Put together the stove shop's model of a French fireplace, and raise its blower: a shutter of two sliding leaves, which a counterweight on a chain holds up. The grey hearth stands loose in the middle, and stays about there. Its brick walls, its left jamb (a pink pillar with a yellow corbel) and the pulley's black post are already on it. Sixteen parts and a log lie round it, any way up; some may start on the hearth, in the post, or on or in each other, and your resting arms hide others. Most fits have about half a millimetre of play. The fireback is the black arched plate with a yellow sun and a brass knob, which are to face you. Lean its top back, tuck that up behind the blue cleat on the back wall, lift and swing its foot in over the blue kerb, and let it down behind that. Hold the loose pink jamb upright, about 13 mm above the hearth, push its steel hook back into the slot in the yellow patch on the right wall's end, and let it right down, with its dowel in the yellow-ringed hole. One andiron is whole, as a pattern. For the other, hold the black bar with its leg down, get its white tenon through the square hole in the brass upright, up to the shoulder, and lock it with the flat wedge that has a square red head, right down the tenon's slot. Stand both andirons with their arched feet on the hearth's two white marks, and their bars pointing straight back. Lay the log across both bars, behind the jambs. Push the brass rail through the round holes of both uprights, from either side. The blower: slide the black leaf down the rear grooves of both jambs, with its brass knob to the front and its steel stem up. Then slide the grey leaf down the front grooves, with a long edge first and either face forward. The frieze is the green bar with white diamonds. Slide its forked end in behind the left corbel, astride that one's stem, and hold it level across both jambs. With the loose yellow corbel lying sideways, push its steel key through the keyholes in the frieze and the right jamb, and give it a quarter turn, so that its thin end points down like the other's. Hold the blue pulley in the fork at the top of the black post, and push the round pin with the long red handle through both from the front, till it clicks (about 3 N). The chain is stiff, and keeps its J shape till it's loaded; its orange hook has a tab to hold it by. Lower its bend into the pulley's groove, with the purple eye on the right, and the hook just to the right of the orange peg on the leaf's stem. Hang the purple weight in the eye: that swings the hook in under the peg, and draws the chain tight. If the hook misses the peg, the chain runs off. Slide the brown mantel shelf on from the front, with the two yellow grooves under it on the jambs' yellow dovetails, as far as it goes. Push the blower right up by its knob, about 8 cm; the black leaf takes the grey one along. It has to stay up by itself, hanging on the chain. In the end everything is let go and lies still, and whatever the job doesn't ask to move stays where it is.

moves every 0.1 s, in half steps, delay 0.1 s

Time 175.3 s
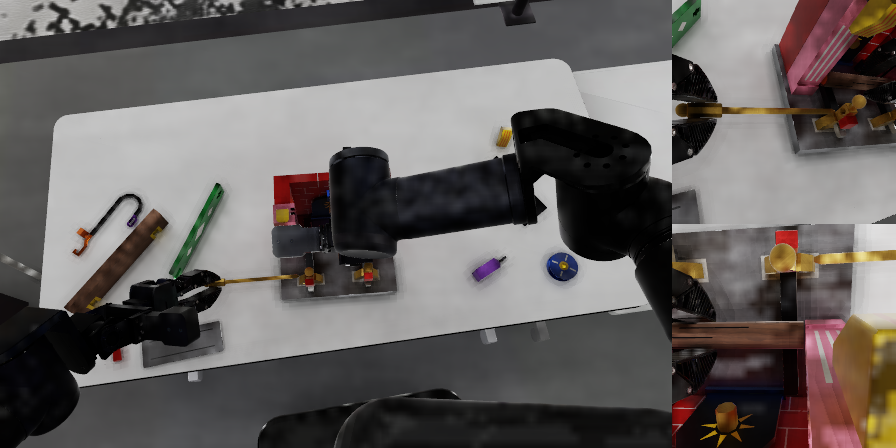C569 R505719326498596527493473596023e565609300 L444715305546575547508549413014e397614210

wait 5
R500504500
hold
hold
hold
R501516496
R501520496
R501518496
R503510495
R503506495
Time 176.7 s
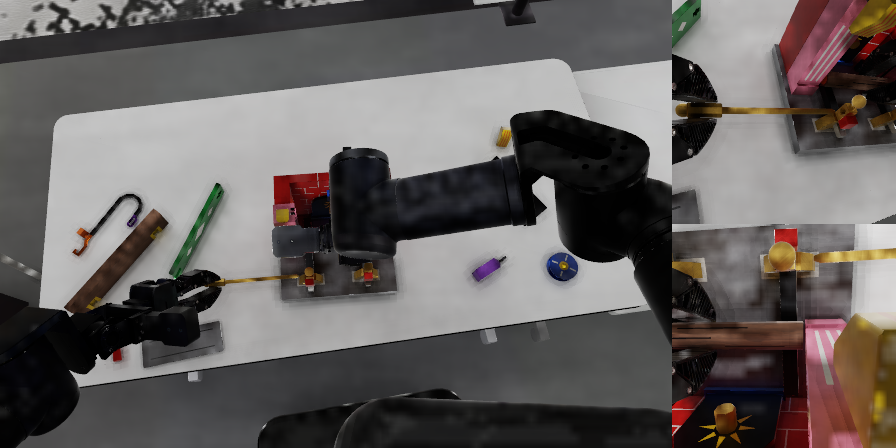C569 R505720326498596527493473596022e565609300 L444715305546575547508549413014e397614210

R503506495500500500481
R502510492500500500481
R502512492498500500481
R502512492
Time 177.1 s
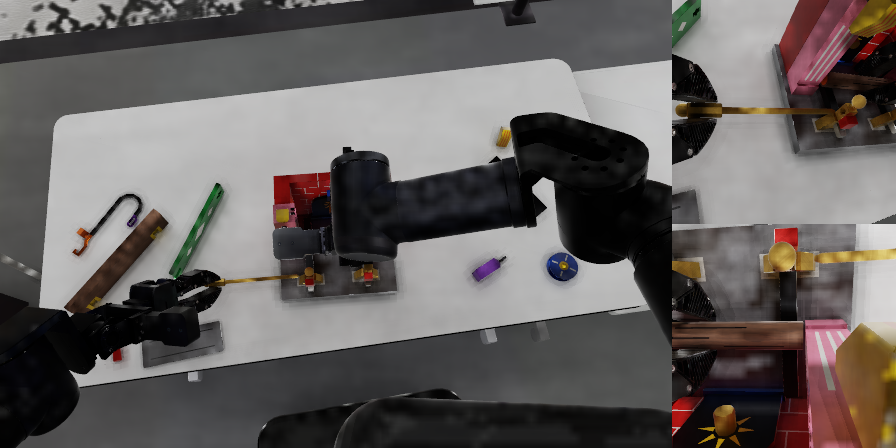C569 R505721326498596528493472596021e565610299 L444715305546575547508549413014e397614210

R504508493
R504506493
R504508493
R502510492
R502514492
R504514491 L504500499
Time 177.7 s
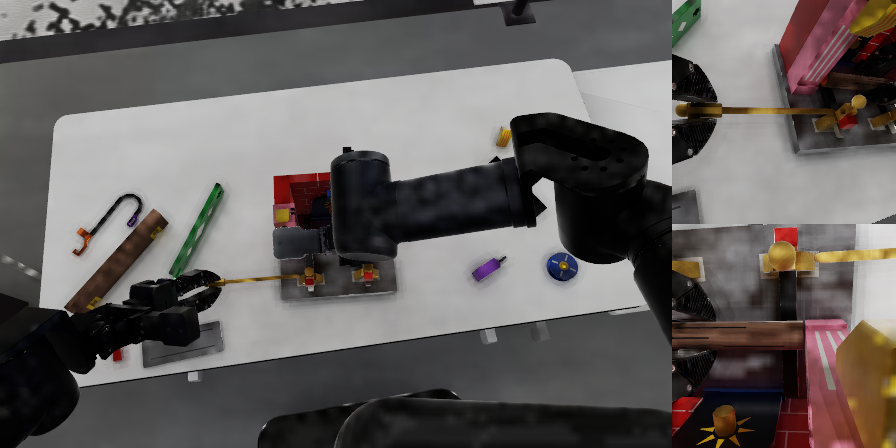C569 R505721326498596528493472596020e565610299 L444715305546575547508549413014e397614210

R504512493 L511500498
R502508492 L515500497
R504508493 L515502496
R504506493 L510502494
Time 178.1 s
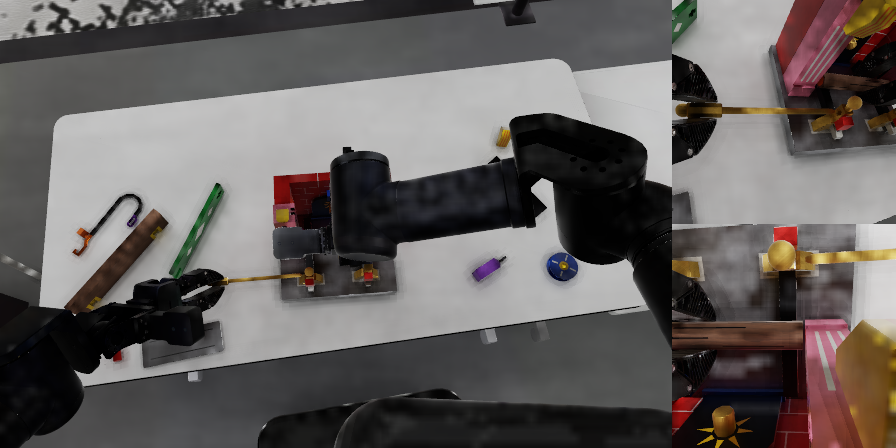C569 R505721326498596528493472596020e565610299 L446715305545575548508550414014e397614210

R504506493 L503502495
R504508493
R504510493 L499504498
R502512490 L504504499
R502514490 L509502498
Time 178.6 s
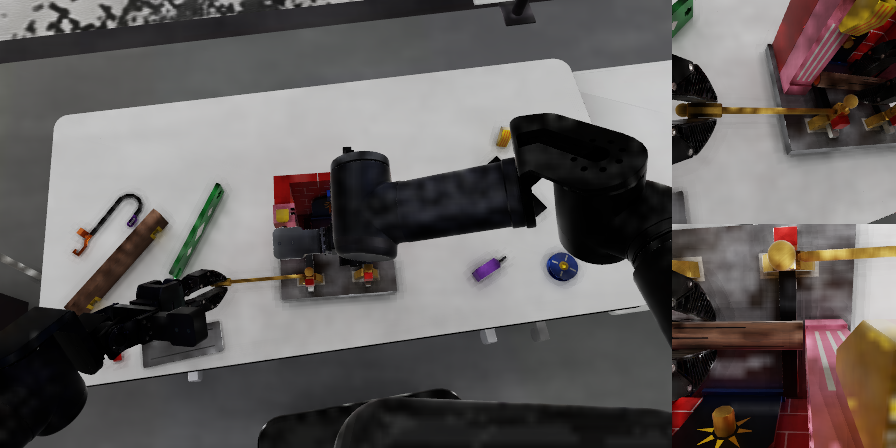C569 R505721326498596528493472596020e565610299 L447715305546575547508550414014e398615210

R504512491 L513500499
R504508493 L515502499
R504506493 L515502497
R504506493 L515500497
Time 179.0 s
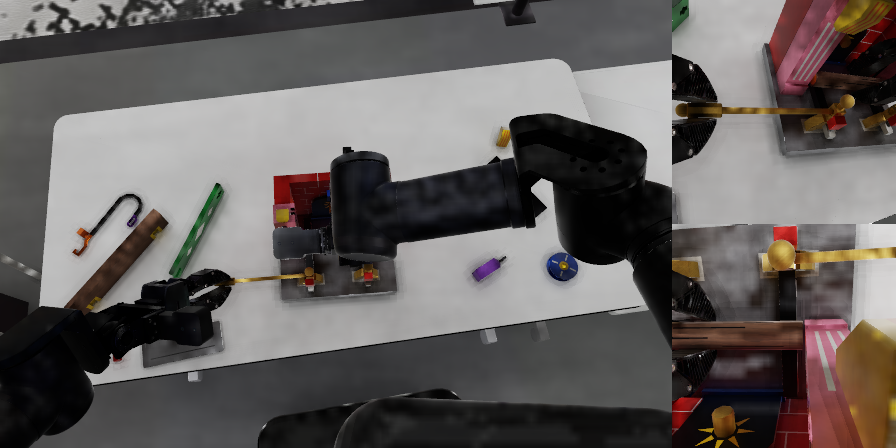C569 R505721327498596528493472596020e565610299 L449715305545575548508550414014e398615210

R504508493 L515500499
R504510491 L515502499
R504512491 L515502499
R502514490 L515502499
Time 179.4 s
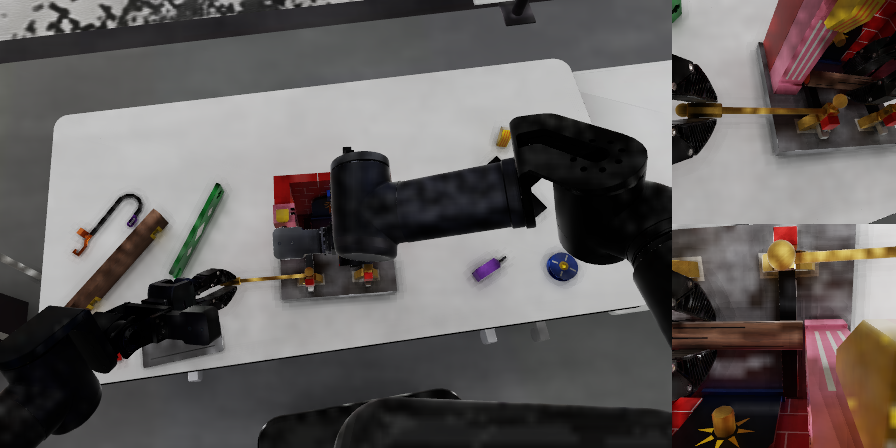C569 R505721327498596528493472596020e565610299 L451715305545575548508550414014e398616210

R502512490 L509500498
R504510491 L505500497
R504508491
R504506493
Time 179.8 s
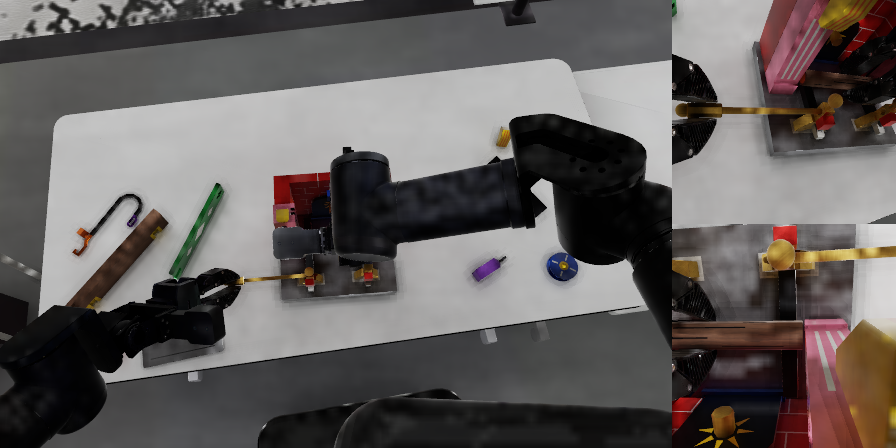C569 R505721327498596528493472596020e565610299 L453715306545575548508550414014e399617210

R504508493
R504512491
R504512491
R502512490
R504512491 L516500500
R504510491 L533500502
R504508491 L545500503
R504508491 L543500502
R504508491 L543502502
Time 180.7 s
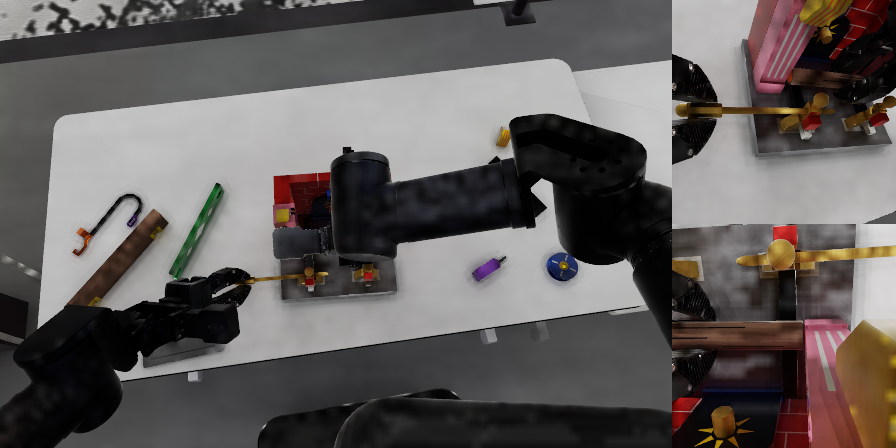C569 R505721327498596528493472596020e565610299 L459715306545576547508550414014e400618211

R504510491 L543502502500498498490
R504514491 L540500504
R502516490 L533500502
R504514491 L526500502
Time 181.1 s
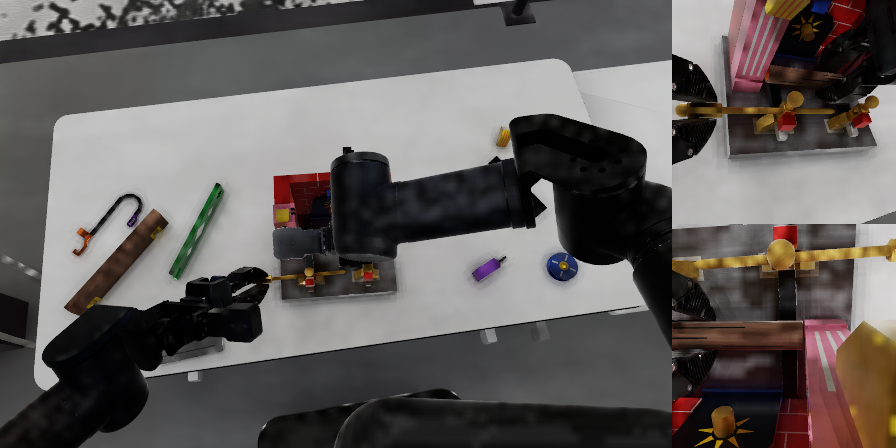C569 R505721327498596528493472596020e565610299 L466715307545575548509550414014e402622212

R504510491 L516500502
R504506491 L514500501
R504506491 L514500501
R504510491 L518500500
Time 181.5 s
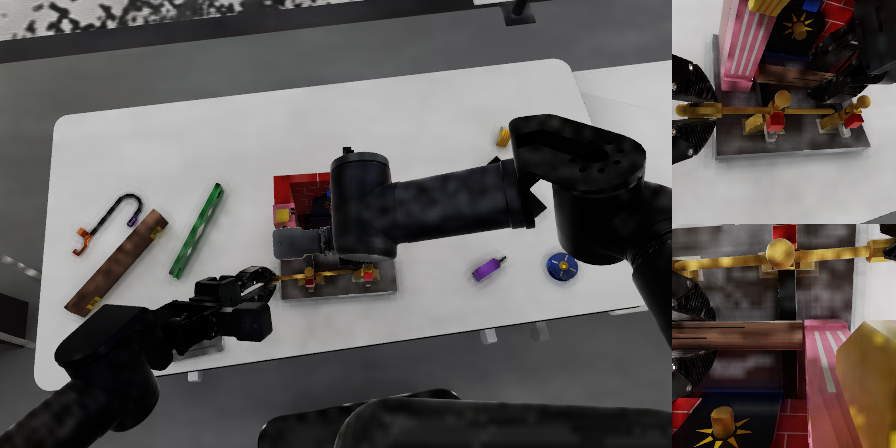C569 R505721327497596528493472596020e565610299 L470715307545575548509550414014e403623212

R504514491 L516500502
R505516489 L516500502
R505514489 L514500503
R505510489 L508500502
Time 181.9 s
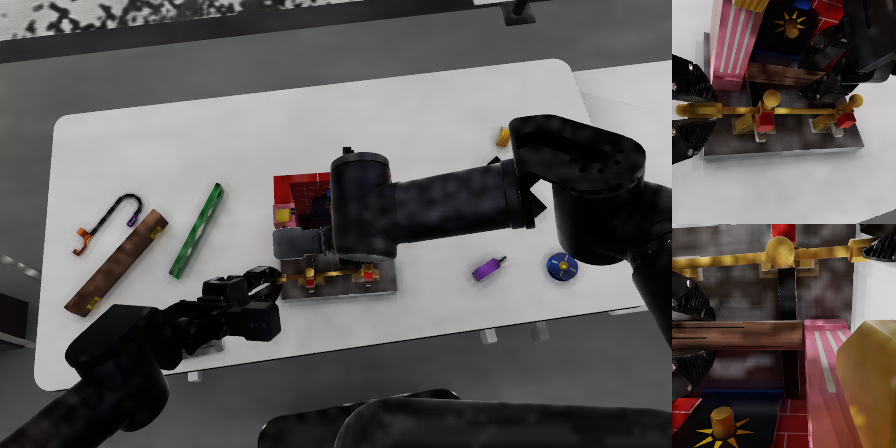C569 R505722327497596528493472596019e565610299 L472715307545575548509550414014e404624213

R504508491
R504508491
R504508491
R504508491
R505510489
R505510489
R505512489
R505512489 L504500501
R505512489 L510500500
R505512489 L512500501
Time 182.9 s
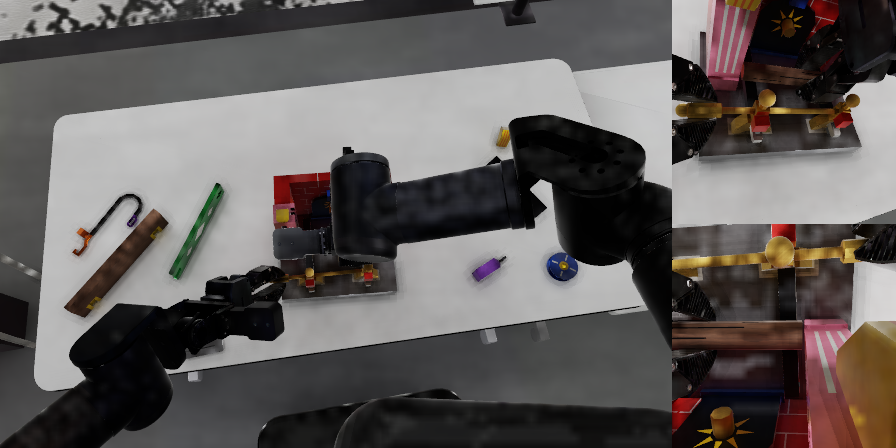C569 R505722327497596528493472596019e565610299 L474715307545575548509550414014e404625213

R505512489 L512500501
R505512489 L510500500
R505510489 L510500500
R504508491 L512500501
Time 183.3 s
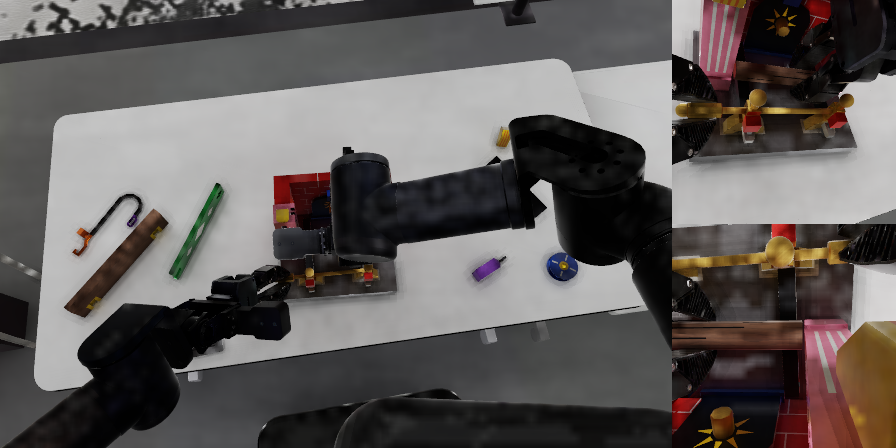C569 R505722327497596528493472596019e565610299 L476715307545575548509550414014e405626213

R504508491 L513500499
R504508491 L512500501
R504508491 L512500501
R504508491 L512500501
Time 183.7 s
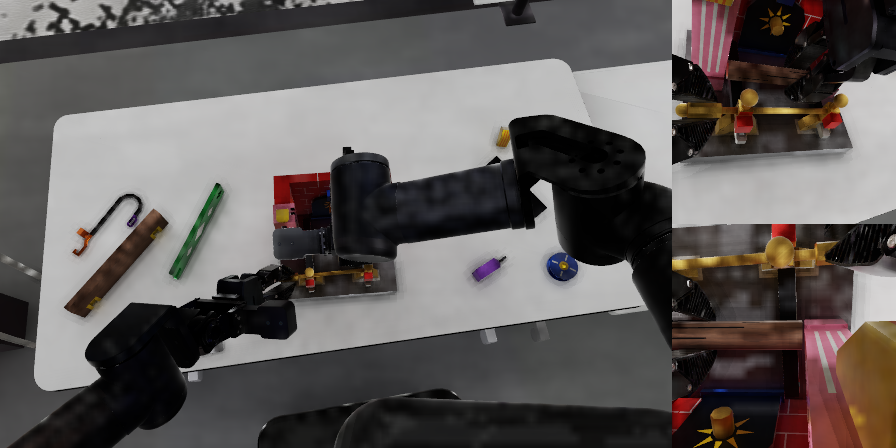C569 R505722327497596528493472596019e565610299 L478715308545575548509550414014e406627214

R505510489 L510500500
R505510489 L510500500
R505512489 L510500500
R505512489 L506500499
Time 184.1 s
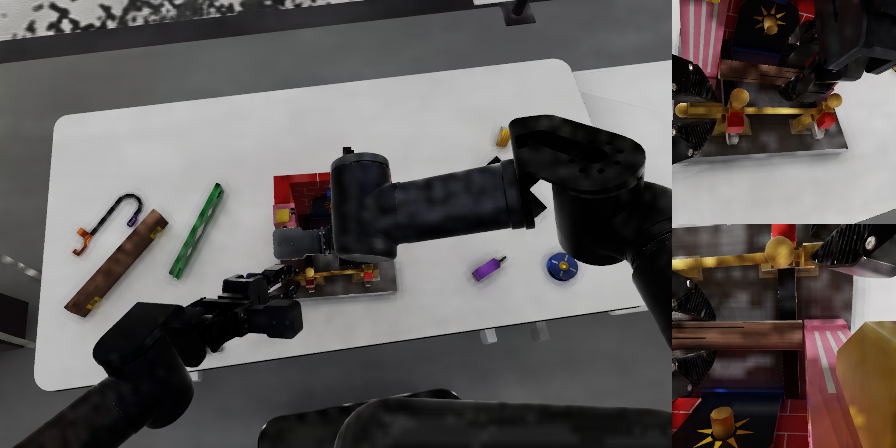C569 R505722327497596528493472596019e565610299 L480715308545575548509550414014e407628214

R505512489
R505512489
R505512489
R505512489
R505512489
R505512489
R505510489
R505510489 L502500499500498500514
R505510489 L502500499500498500511
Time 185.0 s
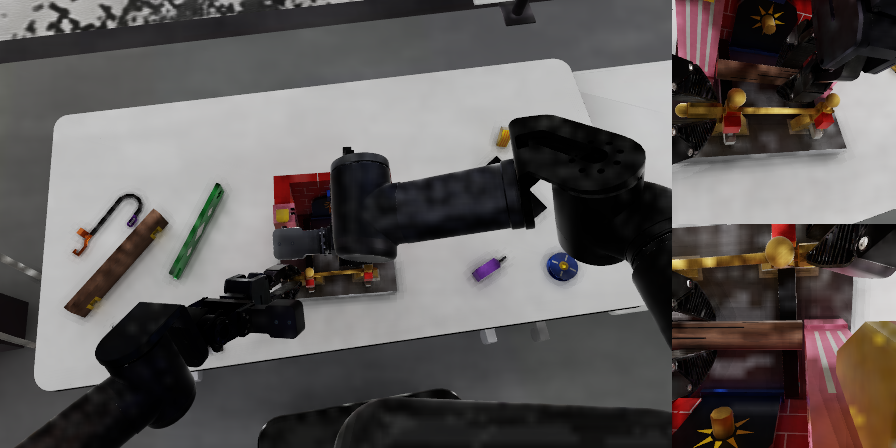C569 R505722327497596528493472596019e565610299 L481715308545575548509550414014e407628214

R505510489 L500500500500500500509
R505510489 L498500501
R505510489 L495502503
R505512489 L495500503
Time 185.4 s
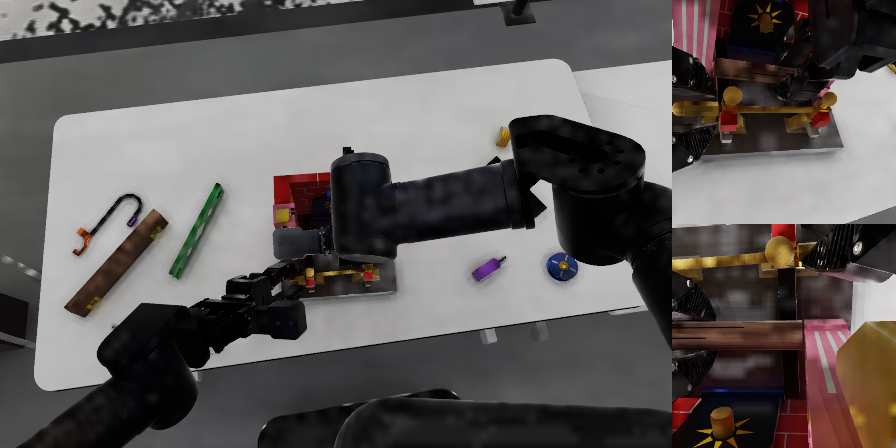C569 R505722327497596528493472596019e565610299 L481715307546575548509549414023e407628214

R505512489
R505512489
R505512489
R505512489
R505512489
R505510489
R505510489
R505510489
R504510491
R504510491 L494488492
R505510489 L487478485
R504508491 L484474482
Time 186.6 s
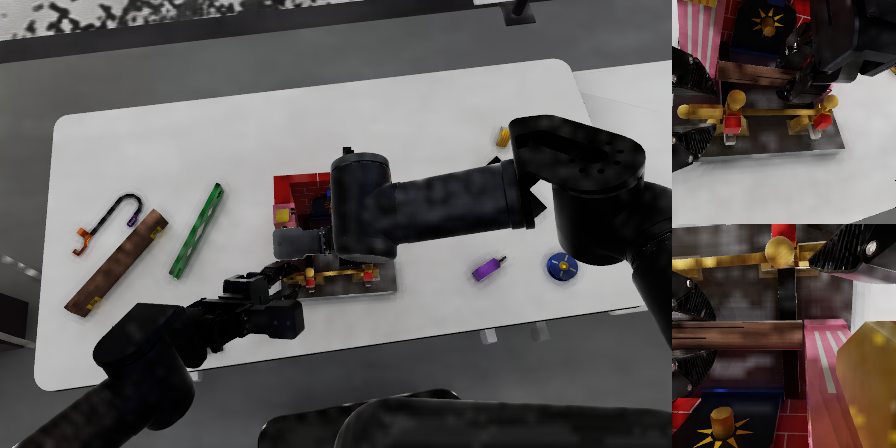C569 R505722327497596528493472596019e565610299 L480713307545575548509550414024e406627214

R504506491 L488478481
R504504491 L491482486
R504504491 L495486486
R504502493e505512495 L494490490
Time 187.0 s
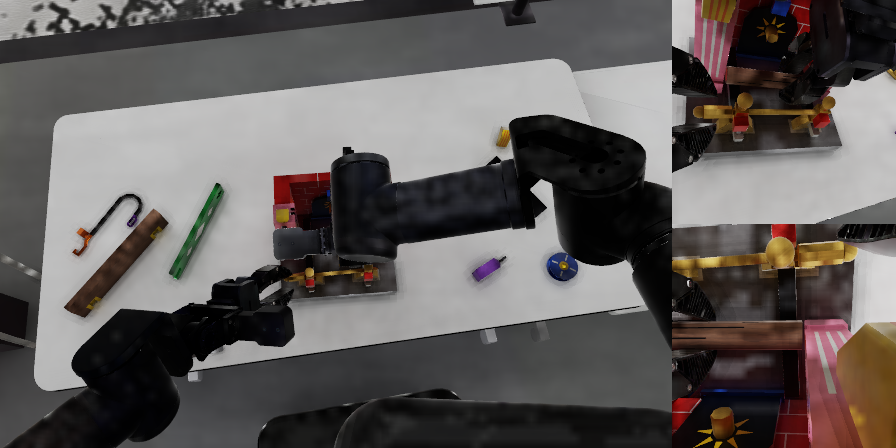C569 R505722327497596528493472596019e565610299 L477709304545575548509550414024e403623211

R504502493e505512495 L496492493
R501498494 L499498496
R500494498 L501500496
R500490500 L501502496
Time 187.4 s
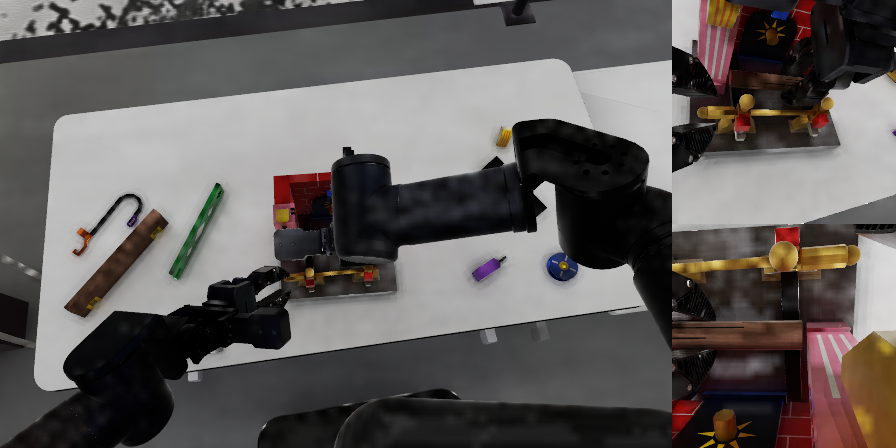C569 R506721326498596527493473596019e566611299 L476707303545575548509550414024e402621210

R497488503 L501502496
R498492501
R498496500
hold
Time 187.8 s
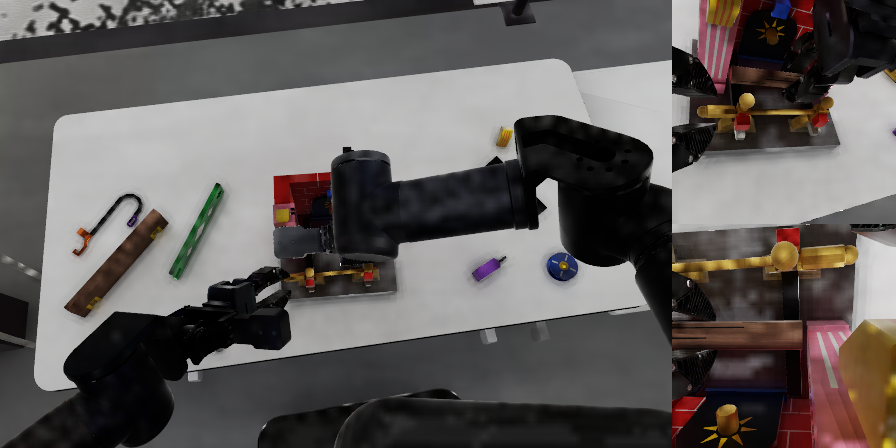C569 R506720326498596527493473596019e566611299 L477708303545575548509550414024e402621210

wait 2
R499498506506500501490
R499500512510500500490
R500504510510500500490
R500504510510500500490
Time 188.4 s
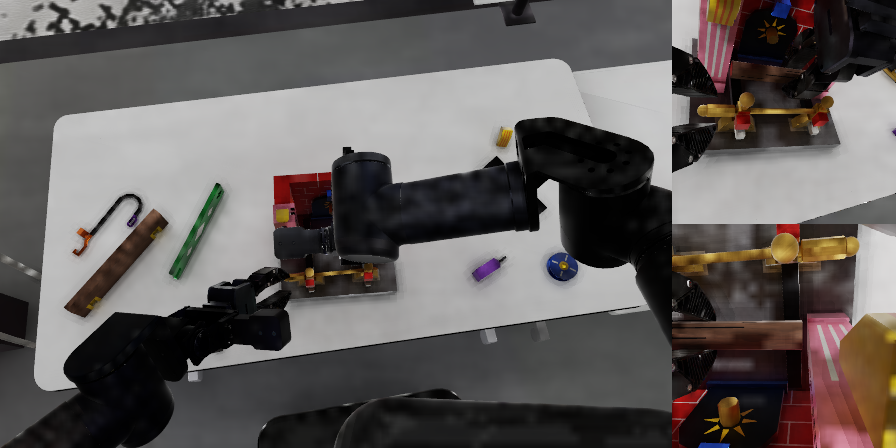C569 R506720328498595532493468595019e566611299 L477708303545575548509550414024e402621210

R497502512510498500490
R499502512510498500490
R499502512512500501490
R500504508510500500490
